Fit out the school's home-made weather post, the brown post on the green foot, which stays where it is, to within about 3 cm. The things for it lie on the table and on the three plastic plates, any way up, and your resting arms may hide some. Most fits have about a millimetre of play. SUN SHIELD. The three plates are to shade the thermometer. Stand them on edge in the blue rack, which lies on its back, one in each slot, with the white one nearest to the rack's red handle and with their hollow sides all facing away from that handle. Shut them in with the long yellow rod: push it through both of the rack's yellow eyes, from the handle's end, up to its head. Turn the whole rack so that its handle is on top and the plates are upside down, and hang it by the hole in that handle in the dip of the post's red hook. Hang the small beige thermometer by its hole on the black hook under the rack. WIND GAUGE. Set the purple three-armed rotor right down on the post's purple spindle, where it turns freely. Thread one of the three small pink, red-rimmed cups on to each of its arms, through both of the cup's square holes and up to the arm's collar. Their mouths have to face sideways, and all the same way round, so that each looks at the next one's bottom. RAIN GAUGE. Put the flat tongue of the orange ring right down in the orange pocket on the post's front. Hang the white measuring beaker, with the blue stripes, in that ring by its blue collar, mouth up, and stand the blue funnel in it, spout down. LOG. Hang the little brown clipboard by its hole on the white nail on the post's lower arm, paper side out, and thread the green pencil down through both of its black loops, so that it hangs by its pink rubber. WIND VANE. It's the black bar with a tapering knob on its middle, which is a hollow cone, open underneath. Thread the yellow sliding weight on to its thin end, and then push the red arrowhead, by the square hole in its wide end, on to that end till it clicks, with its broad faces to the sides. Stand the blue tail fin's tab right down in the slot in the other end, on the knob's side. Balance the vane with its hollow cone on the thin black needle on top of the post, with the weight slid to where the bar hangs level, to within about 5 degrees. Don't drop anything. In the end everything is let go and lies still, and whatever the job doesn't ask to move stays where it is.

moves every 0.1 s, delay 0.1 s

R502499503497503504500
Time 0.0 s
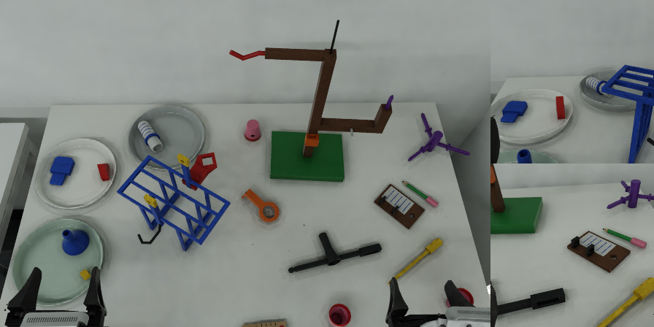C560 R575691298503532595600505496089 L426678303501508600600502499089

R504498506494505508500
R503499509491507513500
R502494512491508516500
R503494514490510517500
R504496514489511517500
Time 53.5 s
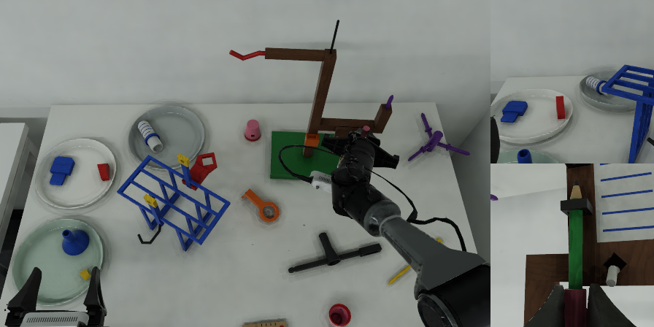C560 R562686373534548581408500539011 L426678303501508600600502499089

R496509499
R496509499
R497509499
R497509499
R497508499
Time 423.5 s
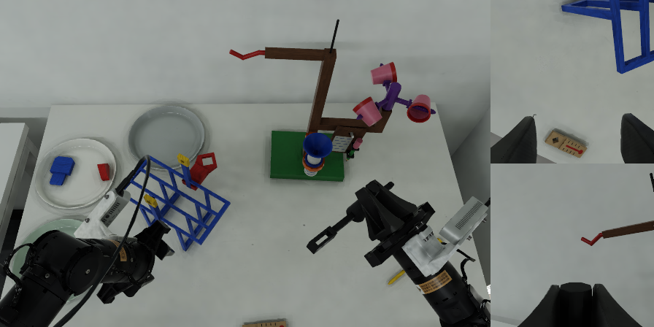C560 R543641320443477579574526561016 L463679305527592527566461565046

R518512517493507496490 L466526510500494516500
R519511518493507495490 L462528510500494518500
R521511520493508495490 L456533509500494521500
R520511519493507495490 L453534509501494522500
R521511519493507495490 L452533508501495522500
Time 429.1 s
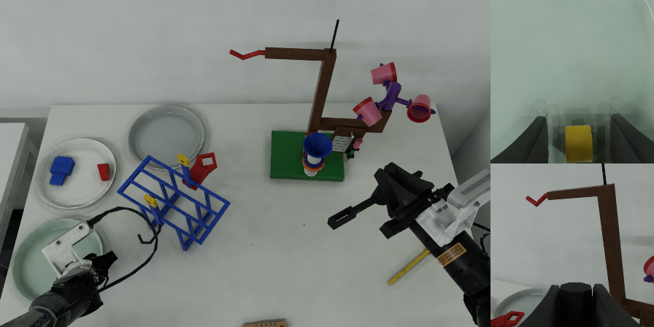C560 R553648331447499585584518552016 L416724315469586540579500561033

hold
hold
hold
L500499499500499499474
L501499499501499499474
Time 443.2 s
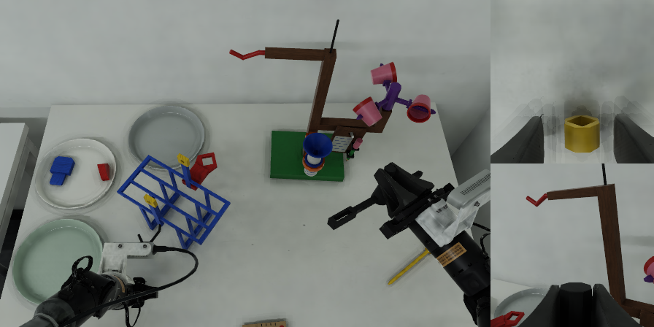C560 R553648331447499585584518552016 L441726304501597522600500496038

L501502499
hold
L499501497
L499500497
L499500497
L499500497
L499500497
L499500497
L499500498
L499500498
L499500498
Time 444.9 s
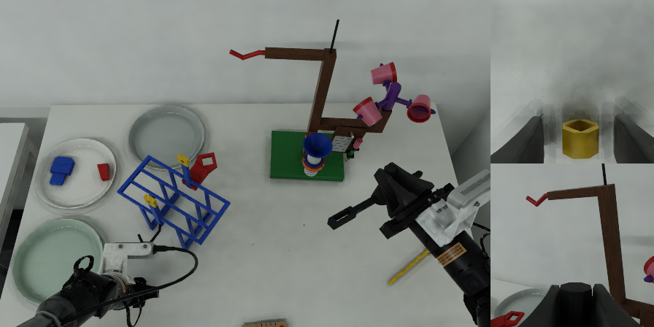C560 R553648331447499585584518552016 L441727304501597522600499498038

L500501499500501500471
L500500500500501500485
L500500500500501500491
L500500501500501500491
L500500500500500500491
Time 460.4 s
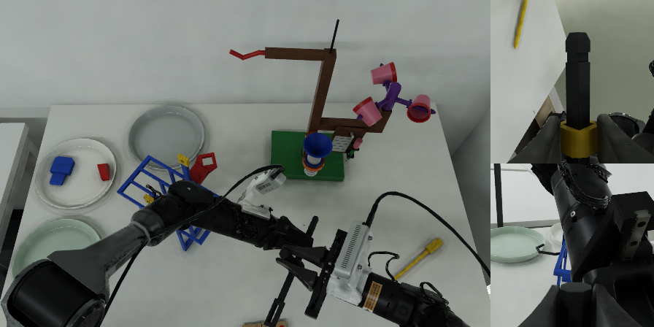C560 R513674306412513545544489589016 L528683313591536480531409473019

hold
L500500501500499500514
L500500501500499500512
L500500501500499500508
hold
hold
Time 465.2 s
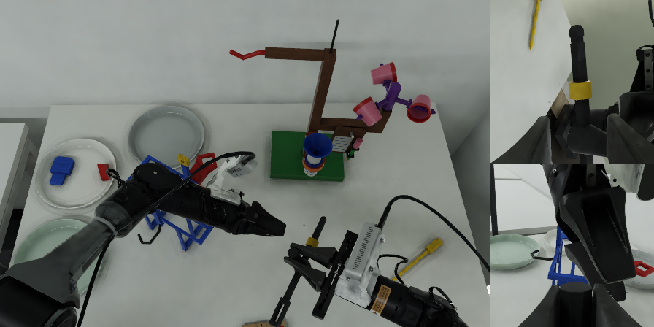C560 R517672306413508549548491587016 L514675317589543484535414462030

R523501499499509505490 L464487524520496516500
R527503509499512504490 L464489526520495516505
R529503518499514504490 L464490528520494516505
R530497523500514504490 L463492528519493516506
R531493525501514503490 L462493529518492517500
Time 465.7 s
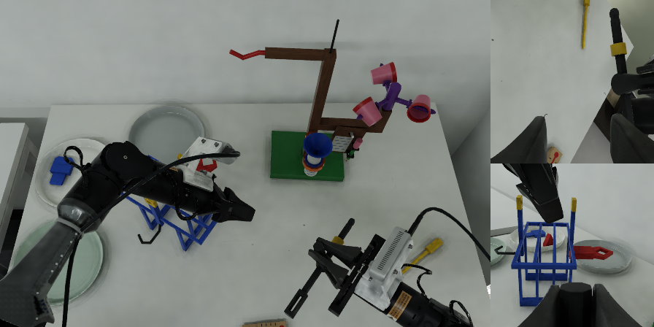C560 R529674310423507563563494578016 L499669323578563496549436441035

R522492518501509503490 L472496526514492512500
R522492518501509502490 L471497528514491512500
R524493520500510502490 L467497531514490514500
R520496517500508501490 L471496531513490512500
R522498518499509500490 L467496533513488512505
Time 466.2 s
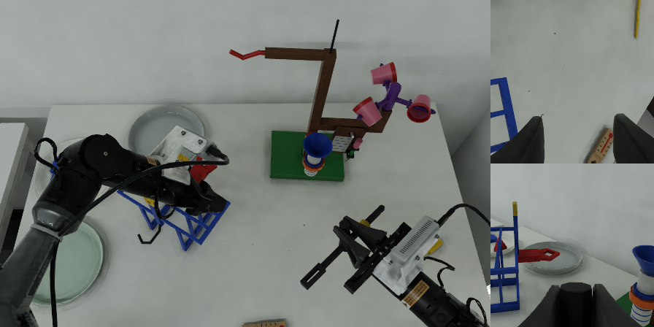C560 R540671319435505575575494566016 L487667329564576509562456435037

R526499520498510500490 L464498534512488513505
R526500520498510500490 L465498533512488512500
R525501518497509499490 L465502537511487512500
R524502517497509499490 L464505540509486511500
R525502517497509499490 L462508545509485512500
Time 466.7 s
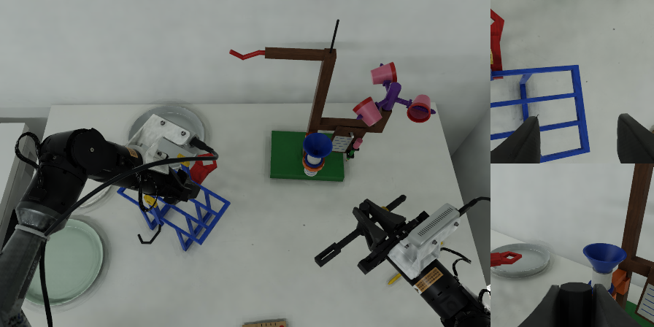C560 R549669326444505583582495556016 L474667335550584521574472438042

R519503513497507499490 L471507540508487509500
R518503512497506499490 L468509539508486508506
R519503513497507499490 L464508541508484508506
R520503513497507499490 L460507544509483509500
R518505512497506499490 L457509547509481509500
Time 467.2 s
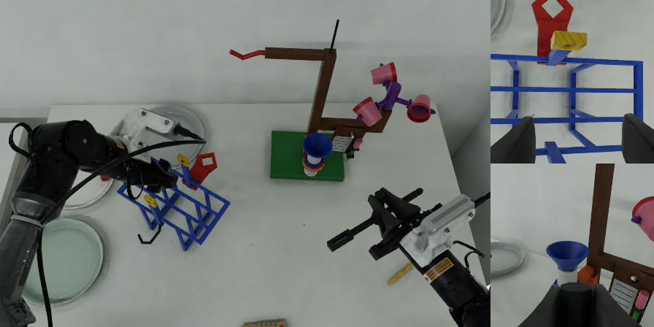C560 R556669331451507587587495549016 L463671342536589526584481449047

R516507510497506500490 L456510548509480508500
R513508508497505499490 L458509548509481507500
R510506505497504499490 L458511550510481507500
R508503504499503499490 L457512551511480507500
R506502503 L457513551511480507500
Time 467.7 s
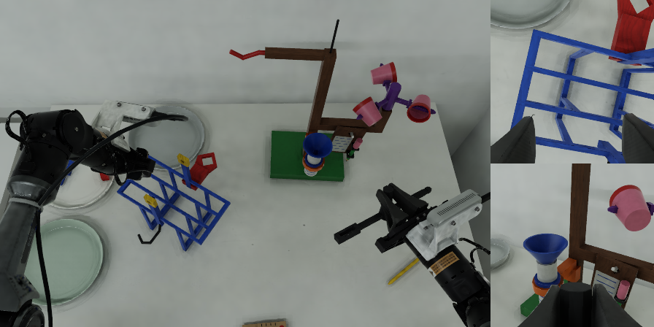C560 R560670333455510589589497545016 L449677350523594526594485469047

R504502502 L457515553512481506500
R504501502 L457516553512482506500
R504501501 L456517553513482506500
R504501501 L465509546514486506500
R502501501 L466512544513488507500
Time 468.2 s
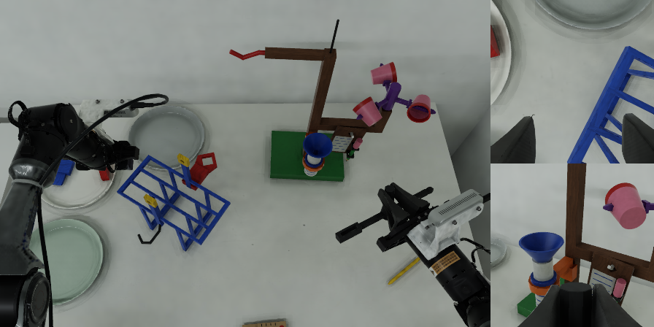C560 R561671334456510589589497545016 L437688358514596525599487491047

L466516544512489508500
L462523545511488509500
L468515541512491508500
L471514537512493509500
L473512535512494509500
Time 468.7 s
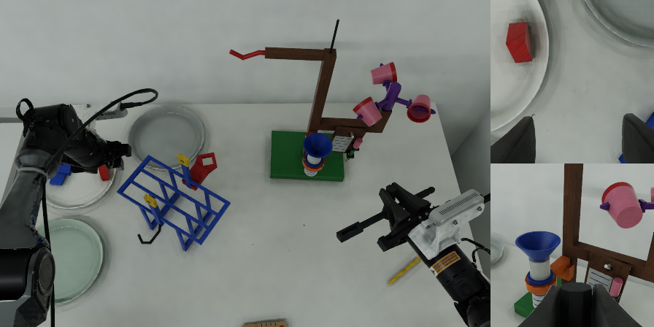C560 R562671334457510590590496544016 L430698362509598520599490504047

L474513535512495509500
L474511534513496509500
L476507533513497509500
L479501532514498508500
L480500530514498508500
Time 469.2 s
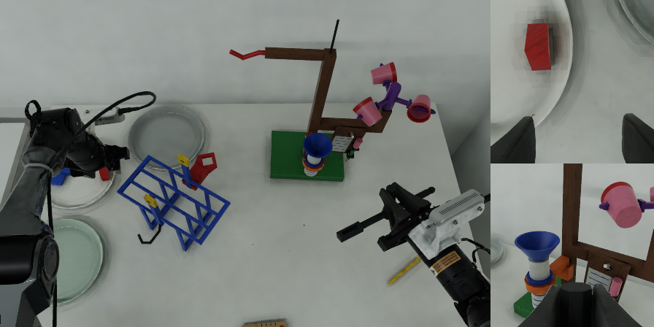C560 R562671334457511590590496544016 L426707364505599516599493509047

L480498530514498508500
L479499529514498509500
L479500528513498509500
L479500529513499509500
L480499528513499508500
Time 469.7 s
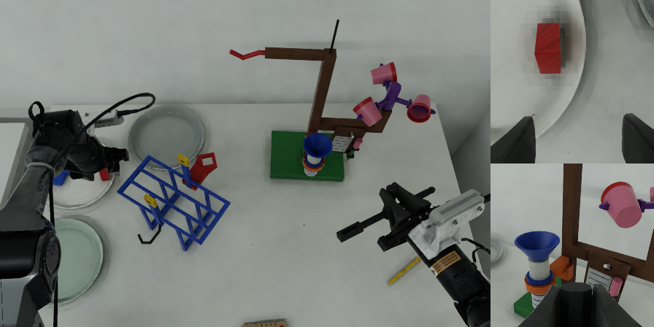C560 R562671334457511590590496544016 L425710364503599515599495512047

L481496528514500508500
L482493529515500508500
L483492529515500508500
L484492528515500507500
L484492528515501507500
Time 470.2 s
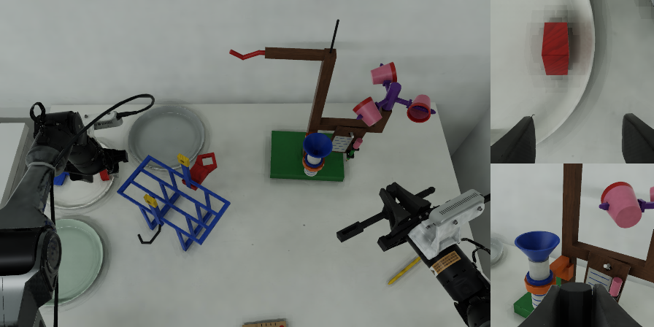C560 R562671334457511590590496544016 L424711364502599514599496514047

L484492528514501508500
L486492526513501507500
L491493522512501505500
L495493520510500502500
L498494516508500501500
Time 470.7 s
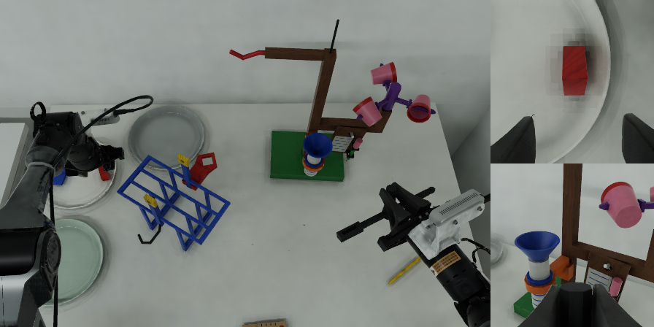C560 R562671334457511590590496544016 L420711368497598520599500513047

L498496511506500501500
L499497508504500501500
L500498505
L501499502
L501499502
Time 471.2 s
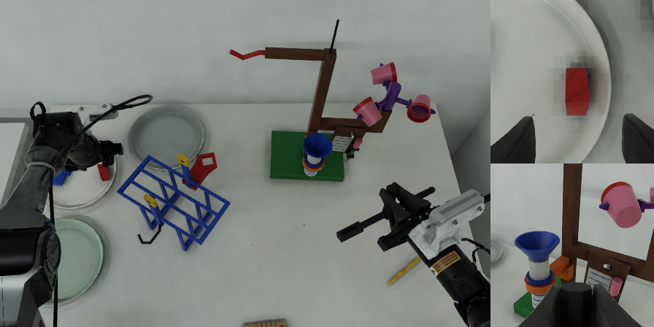C560 R562671334457511590590496544016 L420710371496597525599501513047

hold
hold
hold
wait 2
L501508502500501499494
L501516504499502499494
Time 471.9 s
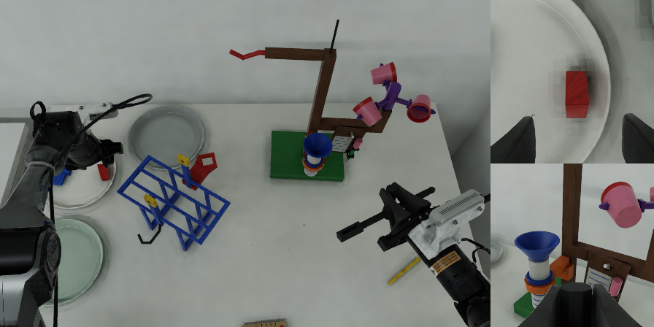C560 R562671334457511590590496544016 L420710372496596526599501513046

L501523504499502499489
L501524502498501499492
L501521501
L501515498
L501512499
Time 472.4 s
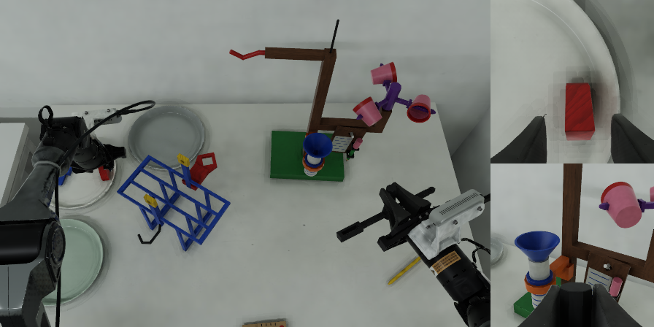C560 R562671334457511590590496544016 L419717373496597525599501512035

L501511500
L501511500
L502510501
L502509501
L501505501
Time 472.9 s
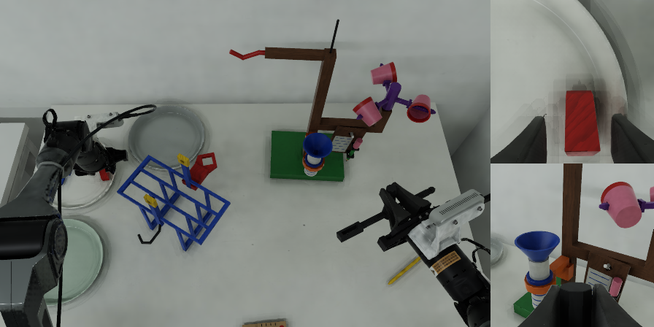C560 R562671334457511590590496544016 L419721374496597524599501512035

L501500502501500499500
L501498502
L501497502
L501497501
L501498500
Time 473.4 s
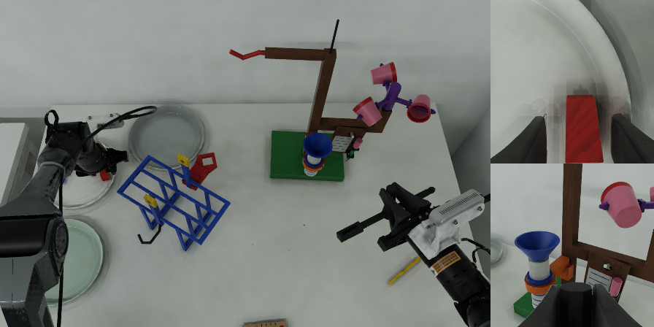C560 R562671334457511590590496544016 L419723375496597525599501512035

L501498500
L501498500
L501498500
hold
hold
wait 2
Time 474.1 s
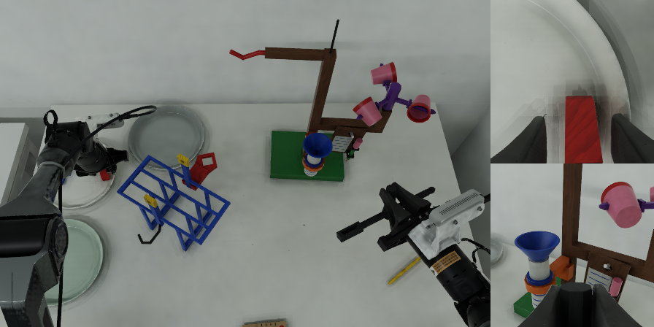C560 R562671334457511590590496544016 L419723375497597525599500512035

hold
L500498500500500500473
L500498500500500501473
L500498500500500501487
L500498500500500501493
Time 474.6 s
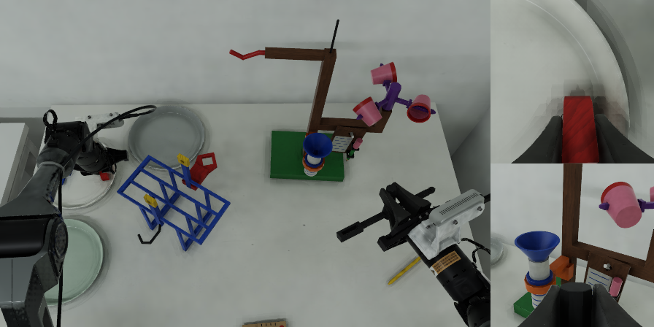C560 R562671334457511590590496544016 L419722375497597525599500512016

L500499500500500501493
L500499500500500501493
hold
hold
hold
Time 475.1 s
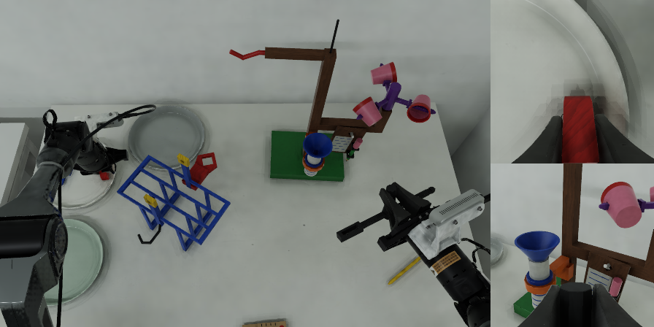C560 R562671334457511590590496544016 L419722375496597525599500512016

hold
hold
hold
L500482500
L499463501502500500490
L500458495504497497490
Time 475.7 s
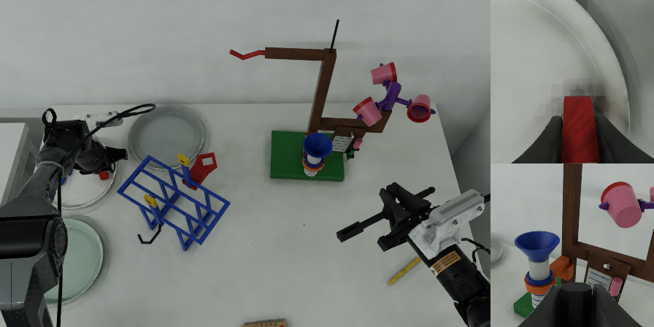C560 R562671334457511590590496544016 L419719375496597525599501512016

L501463489506495495490
L502470474506497495490
L503474462505499496490
L505478459504504500490
L507481462504507502490
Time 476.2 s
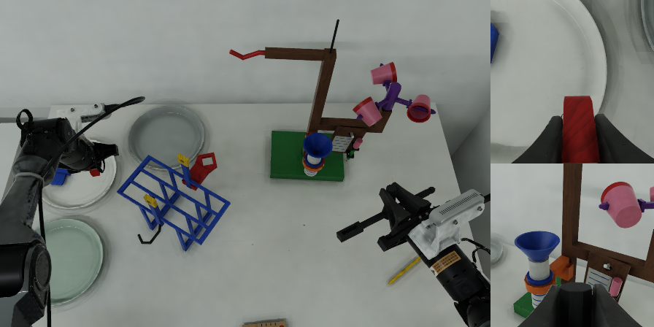C560 R562671334457511590590496544016 L420703366498595532599497514016

L509486465503509504490
L509490465503508504490
L509493464504508503490
L508495464504508503490
L511497465504507501490
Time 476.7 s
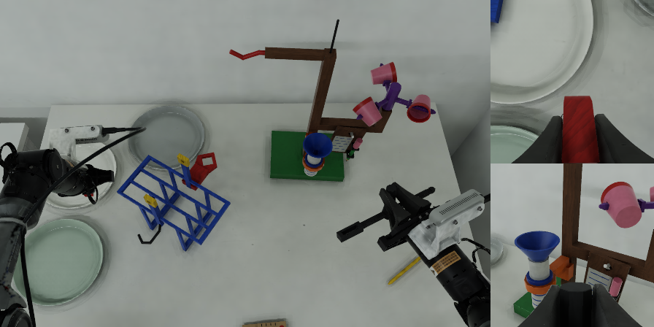C560 R562671334457511590590496544016 L422693349498592538600500505016

L515498466504506499490
L515501471503505498490
L518505472503506498490
L520508471502508498490
L517511479501507498490
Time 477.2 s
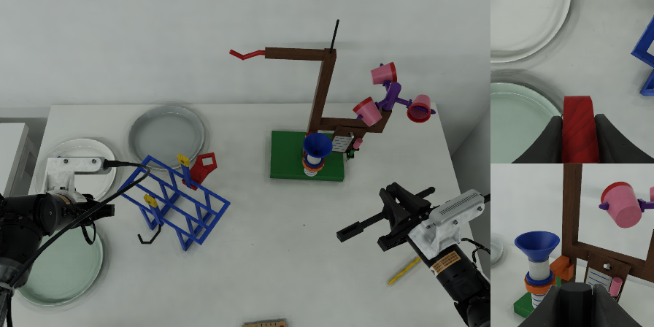C560 R562671334457511590590496544016 L427688333501590545600501497016

L516515478500510501490
L518520475499513504490
L520527472496516505490
L520531472494517506490
L516529479493515505490
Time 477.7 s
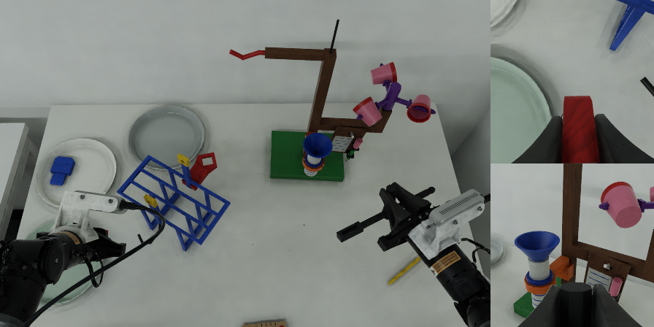C560 R562671334457511590590496544016 L434691320506589545598504480016

L516532480492513503490
L518535479491513501490
L521538476490513501490
L522541476488512500490
L521542477487511500490
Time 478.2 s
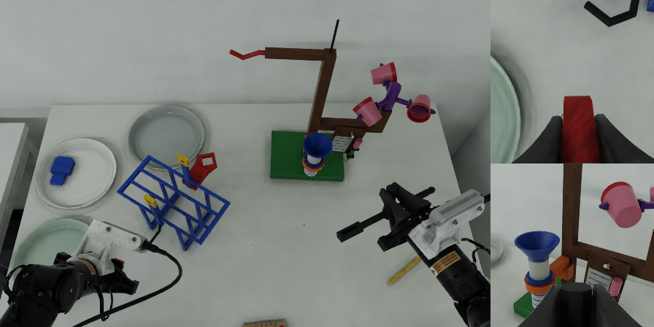C560 R562671334457511590590496544016 L440700309510592538592506461016

L518541479487510500490
L515540481488509500490
L512538484490507501490
L509533487491505501490
L506531491492503501490
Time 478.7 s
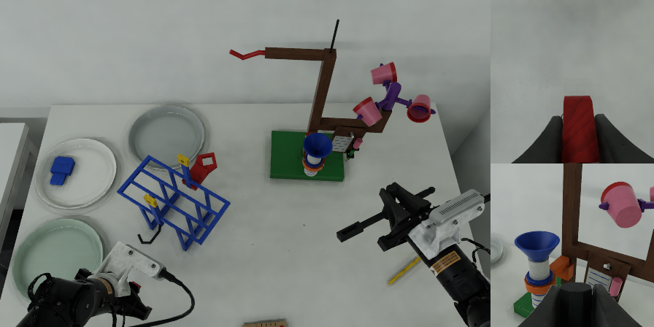C560 R562671334457511590590496544016 L446710301514595529585503448016

L503529493492501501490
L501528495493500501490
L501523495493500501490
L501522495493499501490
L500522495493499501490
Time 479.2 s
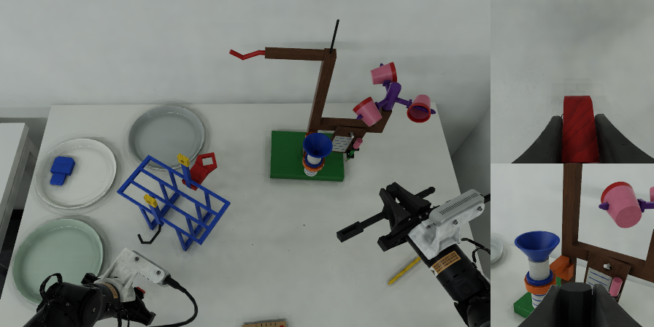C560 R562671334457511590590496544016 L447715300514595527584503446016

L500524495493499501490
L500525494493499501490
L499523494494499501490
L499520494494499501490
L500517494493499501490
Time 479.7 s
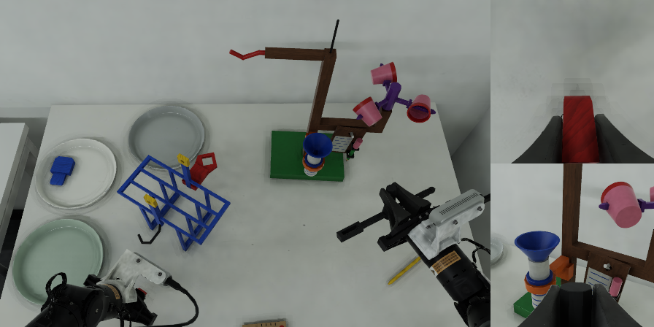C560 R562671334457511590590496544016 L447718301515595527584502447016

L500516494493499501490
L499516494493499501490
L499515494493499501490
L499513495494499501490
L499509496496499501490
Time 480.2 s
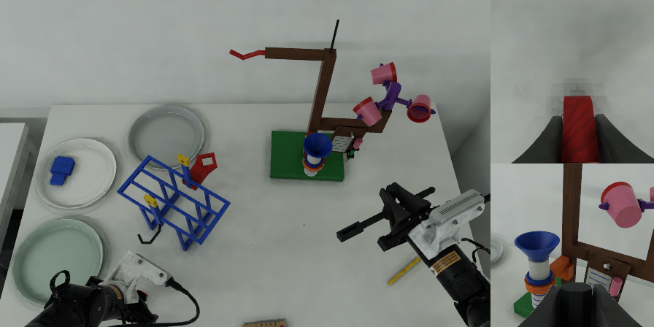C560 R562671334457511590590496544016 L447720300514596524584501446016

L499505497
L499502498
hold
hold
L500503499
L500504500
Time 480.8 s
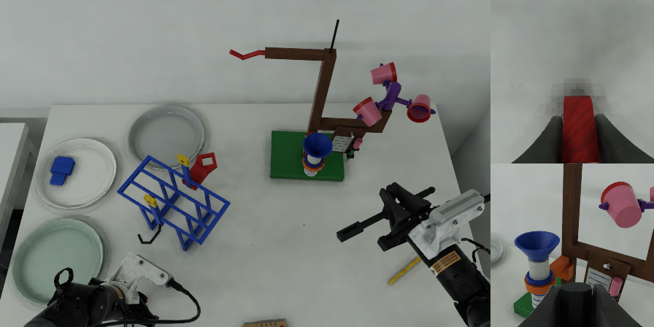C560 R562671334457511590590496544016 L447722299514597522585500447016

L500506500
L501505501
L501504501
hold
hold
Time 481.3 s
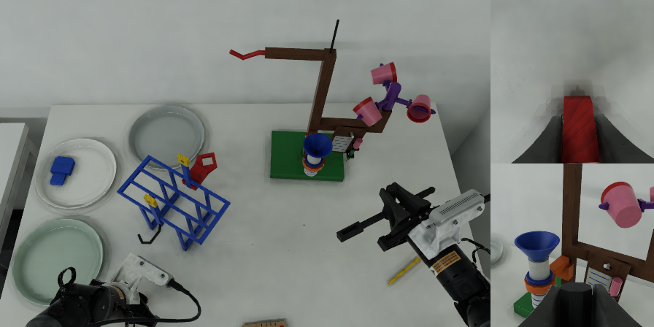C560 R562671334457511590590496544016 L446724299513597522585500448016

hold
L501500500500501500518
L500500500500501500518
L500500500500500500513
hold
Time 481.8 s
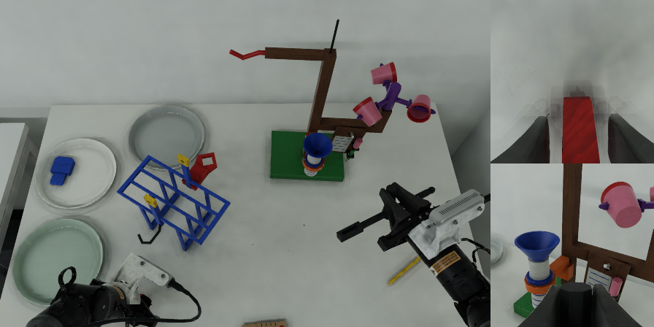C560 R562671334457511590590496544016 L447724299513597522585500447032

hold
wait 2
L498486500501499500500
L495473501502498500500
L494467499
L494467497502500501500
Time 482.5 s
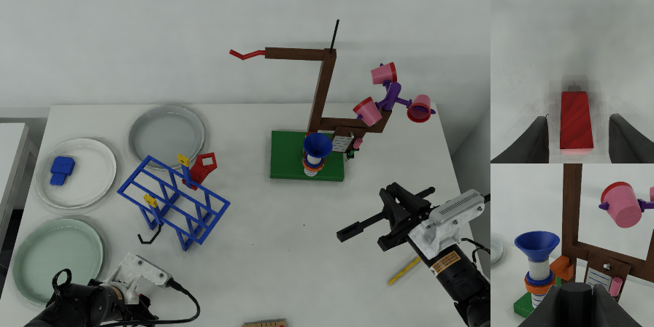C560 R562671334457511590590496544016 L446720299514596523585500448032

L495476493500501501500
L496483492498501501500
L497490495
L498493499
L498495501
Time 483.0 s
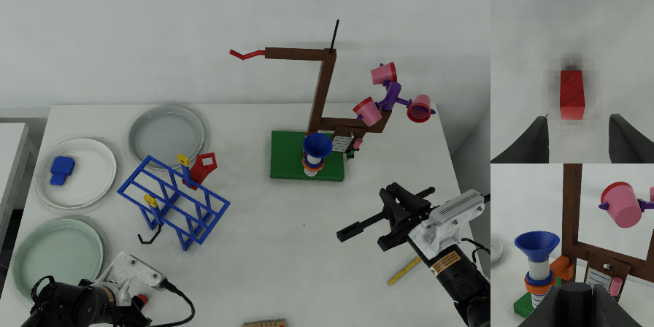C560 R562671334457511590590496544016 L445713296514597521585499447032

L498496502
L498496503
L498496502
L499497502
L499498501
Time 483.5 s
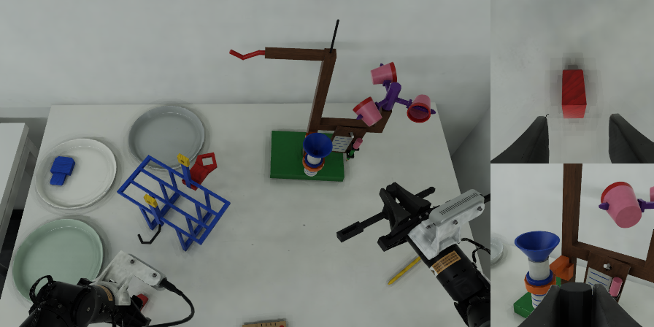C560 R562671334457511590590496544016 L445712296513597521585500447032

hold
hold
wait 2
L501501499500508503500
L503502498499516506500
L502501498500521509500
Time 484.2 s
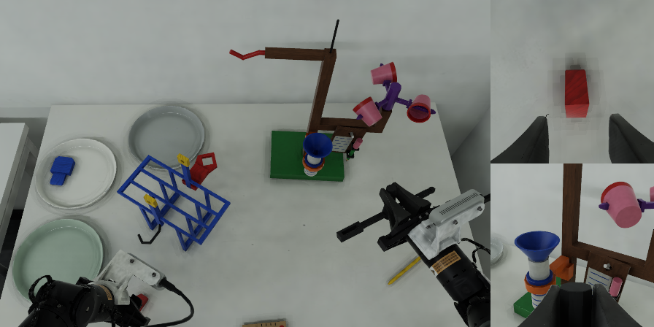C560 R562671334457511590590496544016 L445711297513597522583501445032

L501500498500524510500
L500499498500524510500
L499499498500524511500
L500500498499524511505
L500501499499523511505
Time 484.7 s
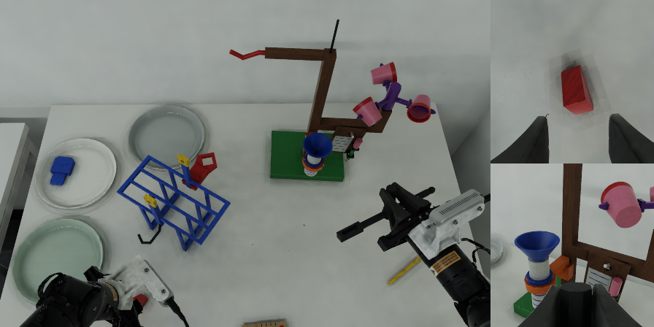C560 R562671334457511590590496544016 L445710297507598520562511423033

L499501499499523511506
L499501499499523510500
L499502499499524511505
L499502500499524511500
L499503501499524512505
